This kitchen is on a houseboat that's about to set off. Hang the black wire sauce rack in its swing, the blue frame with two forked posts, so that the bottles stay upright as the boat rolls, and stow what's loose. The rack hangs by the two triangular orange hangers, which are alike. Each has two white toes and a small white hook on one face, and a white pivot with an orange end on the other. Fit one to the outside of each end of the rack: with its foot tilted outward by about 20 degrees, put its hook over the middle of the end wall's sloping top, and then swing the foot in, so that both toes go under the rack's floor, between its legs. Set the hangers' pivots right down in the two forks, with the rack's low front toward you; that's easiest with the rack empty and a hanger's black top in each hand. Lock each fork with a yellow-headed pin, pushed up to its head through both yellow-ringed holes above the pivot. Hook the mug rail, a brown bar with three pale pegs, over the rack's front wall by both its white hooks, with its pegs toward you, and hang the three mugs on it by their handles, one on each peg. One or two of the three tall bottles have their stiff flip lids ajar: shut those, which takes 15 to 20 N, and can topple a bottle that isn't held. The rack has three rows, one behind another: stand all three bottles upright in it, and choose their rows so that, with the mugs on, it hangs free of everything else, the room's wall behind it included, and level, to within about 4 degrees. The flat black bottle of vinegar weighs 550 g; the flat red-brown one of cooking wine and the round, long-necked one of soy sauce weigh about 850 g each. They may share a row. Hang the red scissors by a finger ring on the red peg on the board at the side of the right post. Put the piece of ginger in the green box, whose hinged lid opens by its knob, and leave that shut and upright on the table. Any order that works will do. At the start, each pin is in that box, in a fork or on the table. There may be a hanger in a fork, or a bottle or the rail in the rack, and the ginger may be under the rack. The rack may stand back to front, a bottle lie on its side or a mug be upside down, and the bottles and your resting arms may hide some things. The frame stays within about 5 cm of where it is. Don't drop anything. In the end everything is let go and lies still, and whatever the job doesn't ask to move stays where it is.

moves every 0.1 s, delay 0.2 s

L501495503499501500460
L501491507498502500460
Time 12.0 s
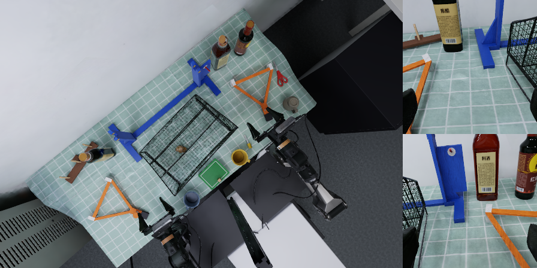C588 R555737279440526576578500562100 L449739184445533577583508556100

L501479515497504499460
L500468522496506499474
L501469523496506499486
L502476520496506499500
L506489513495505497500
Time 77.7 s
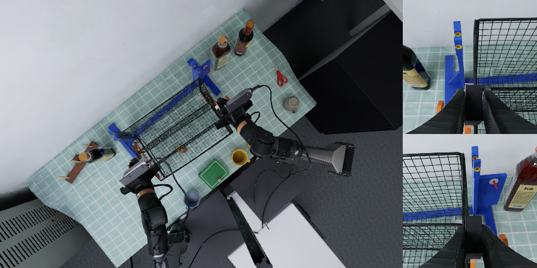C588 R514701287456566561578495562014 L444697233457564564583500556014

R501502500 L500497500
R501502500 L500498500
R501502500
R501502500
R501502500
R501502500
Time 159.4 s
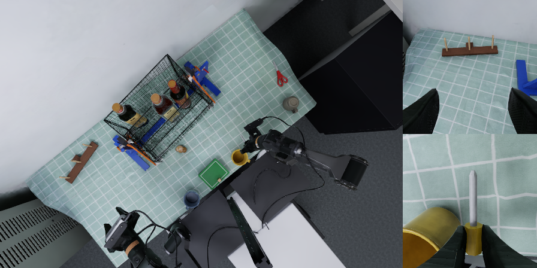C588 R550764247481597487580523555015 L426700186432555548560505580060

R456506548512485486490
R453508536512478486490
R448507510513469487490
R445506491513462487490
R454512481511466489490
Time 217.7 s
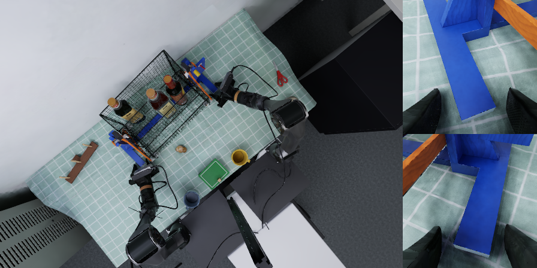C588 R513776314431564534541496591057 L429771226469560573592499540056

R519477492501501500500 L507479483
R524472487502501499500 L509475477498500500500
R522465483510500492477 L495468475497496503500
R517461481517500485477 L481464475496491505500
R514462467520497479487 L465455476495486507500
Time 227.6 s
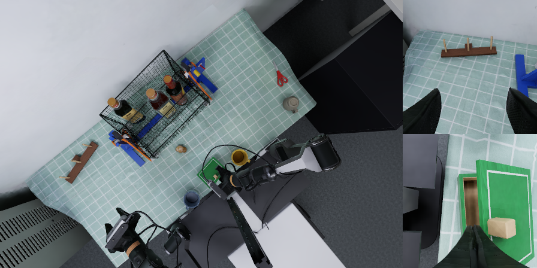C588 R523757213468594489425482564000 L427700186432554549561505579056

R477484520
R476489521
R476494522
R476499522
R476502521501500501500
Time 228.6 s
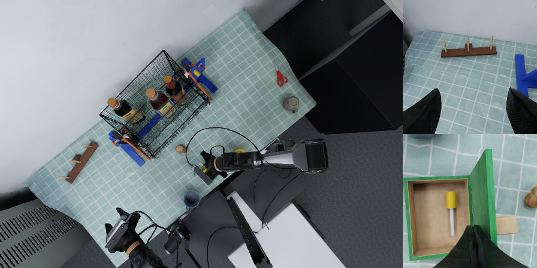C588 R509753227468594488425483564000 L427700186432554549561505579056

R494499501
R494499501
R494499501
R495499501
R496499501
R497499501
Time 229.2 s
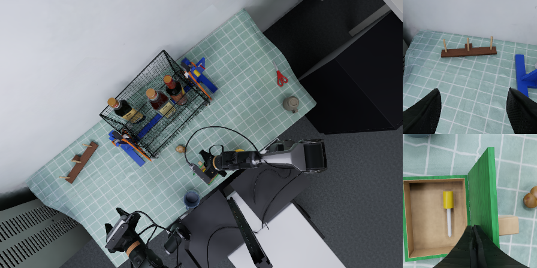C588 R508753227468594488425482564000 L427700186432554549561505579056

hold
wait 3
R499500501501499500500
R497500502
R494500504500498500500
R492501507500497500500
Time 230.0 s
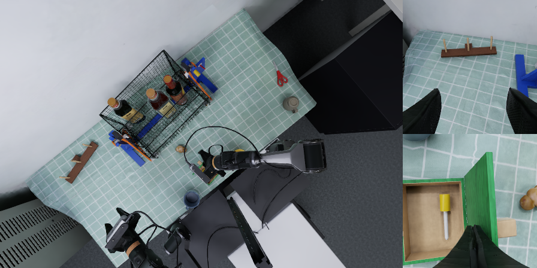C588 R506753228466593488425481564000 L427700186432554549561505579056

R491501508500496500500
R491501507500496500500
R494500505500496499500
R496500503500497499500
hold
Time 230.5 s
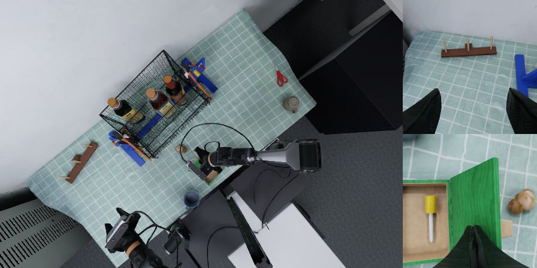C588 R502753231465593488424480561000 L427700186432554549561505579056

hold
R503501499
R503501499
R503501499
R502501500
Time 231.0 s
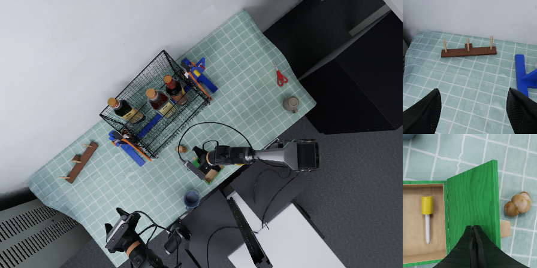C588 R501753232466593487422480560000 L427700186432554549561505579056

hold
hold
hold
hold
R504499497 L505508503497502499467
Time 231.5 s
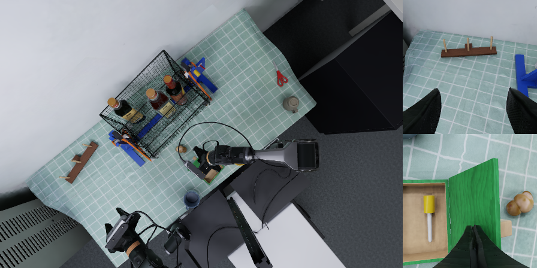C588 R502753231466593486422481560000 L427700186432554549561505579056

R507497494 L510515505495504498467
R520489492500501500540 L522530509490510496480
R532482492500502500540 L531543510485513494500
R546471500499505501540 L539552512482517494500
R554465510499508502530 L541554512481517494500
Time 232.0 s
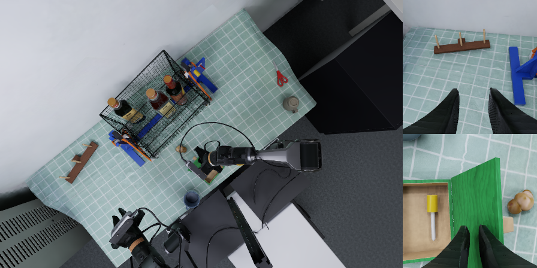C588 R504751231466593487423480561020 L431704189437559551567508573024

R554465525499517505516 L543555512480518495500
R550468537499525507506 L544556513479519496500
R544472549498534511500 L545552512481520499500
R540474554498539513500 L546546511484521502500
R538476557497542515500 L549540511488524505500
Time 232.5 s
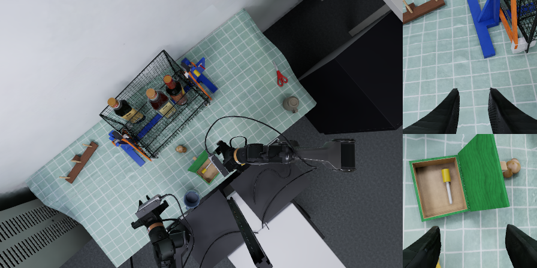C588 R524735240454589495443475578059 L451726196459577549588518544024

R537476558497544515500 L551537512490526507500
R537476558497544516500 L557538514491529509500
R538476557498543516500 L562539516491532510500
R538476556498542516500 L567539518492534510500
R537476554498541516500 L569540519492536510500
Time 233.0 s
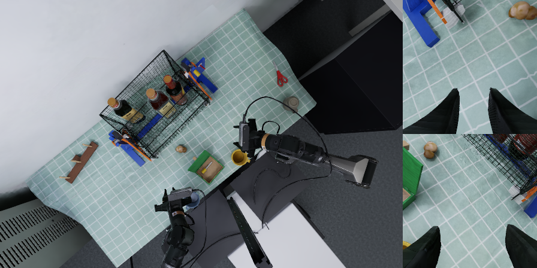C588 R535725260442578522499472596059 L470739201471582550596528509024

R535475553497541517500 L569540518492536510500
R533472553498541518500 L569539517493536509500
R532468553500540518500 L556530514495529507500
R532468553500540518500 L543522510496523505500
R526475543500532515500 L523513505498513504500
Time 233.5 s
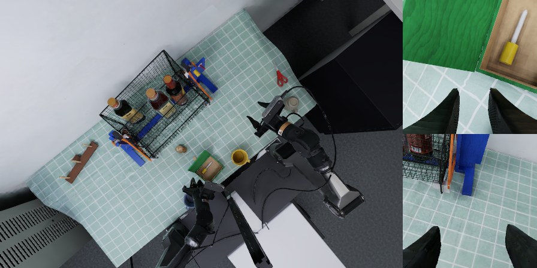C588 R549715283450568554559481578059 L496755208485585550584538461024

R520481534501524511500 L511507502499507503500
R511489520502513506500 L504503500500503502500
R505493511502506503500 L502502500
R501495505502502501500 L501502500
R500496503 L501502500
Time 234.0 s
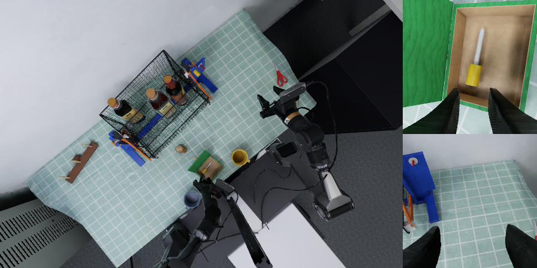C588 R556708298463562570586494551059 L504758211490586550576539448024

R499496503
R499497503
R499497502
R499498502
R499499501
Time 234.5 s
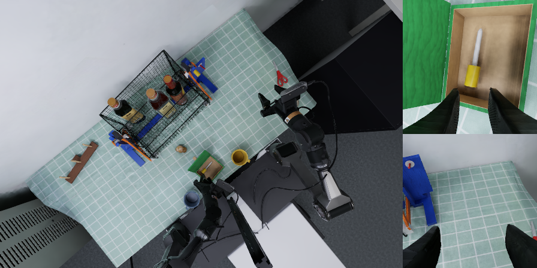C588 R557707298464561571587494550059 L504759211490586550575540447024

hold
hold
hold
L499505503
L498510506
L496518510
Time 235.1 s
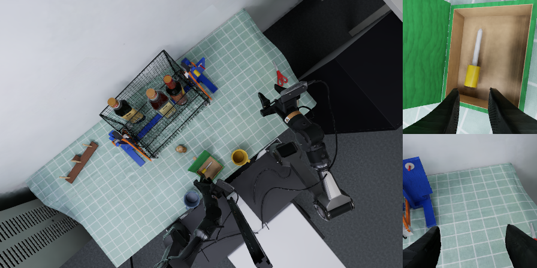C588 R556707299464560571587494549059 L504759211490586550575540447024

L494524514500501500500
L492525513
L493522511
L494515506
L494509502
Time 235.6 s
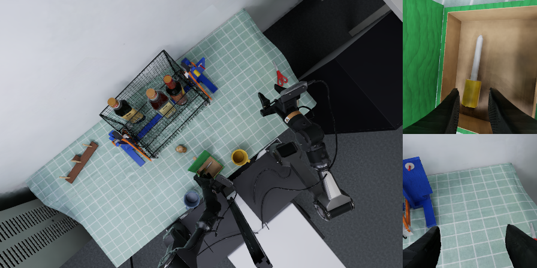C588 R556707299464560571587494550059 L504766215491586550574540446024

L494505499
L494503498
L494503498499499501476
L494503498499499501476
L494503498499499501485
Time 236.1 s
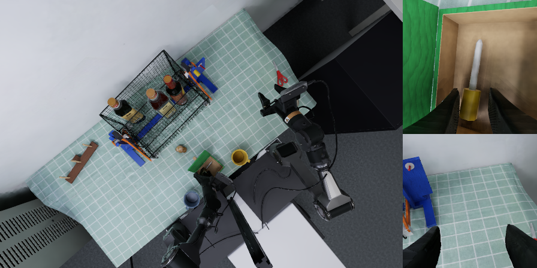C588 R556707299464560571587494550059 L504769217492586551574539446019

L495502498499499501485
L495502497499499501485
L495502498
L495502498
L496499498
L496497498
L496484498
L497472499
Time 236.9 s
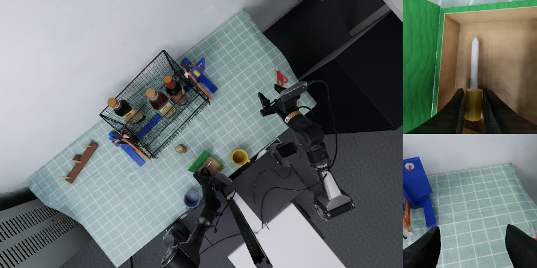C588 R556707299464560571587494550059 L503769217492586550574539445015

L499467500
L502467502
L504476503
L504484504
L505489504
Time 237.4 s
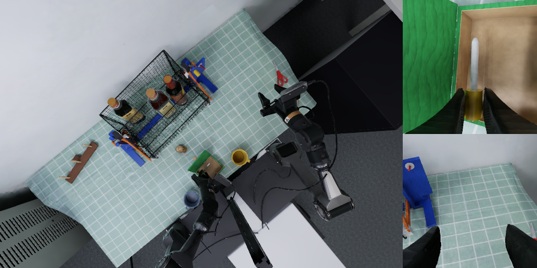C588 R556707299464560571587494550059 L501761216490587548574539445015

L505490505502500498490
L506490505503500498490
L506490505503500498490
L505492504
L503495502
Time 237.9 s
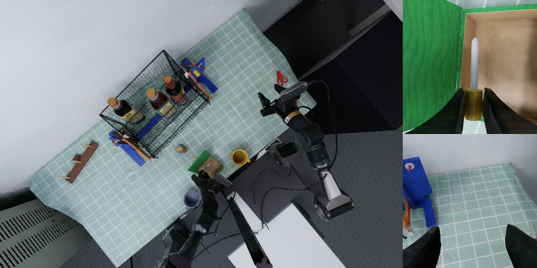C588 R556707299464560571587494550059 L502760216490587549574540445015

L502498501
hold
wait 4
L497496496498497497490
L493491493497493495490
L484482483493484489490
